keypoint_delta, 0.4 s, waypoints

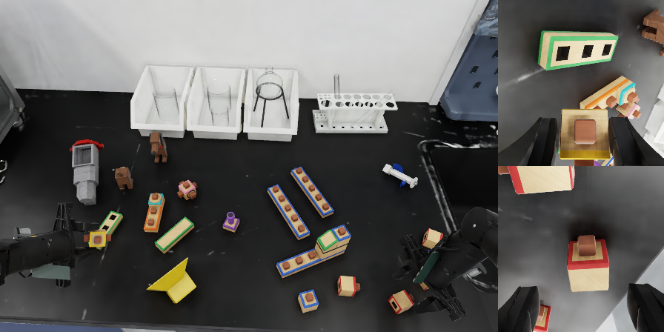R 320 705 274, -27 96 -7, 35 3 -94, 55. L -336 683 378, 35 72 60, 4 -65 76, 31. Camera 766, 0 76 65, 100 0 0

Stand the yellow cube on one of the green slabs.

R500500500498500504501500496 L497489521488517484477479537
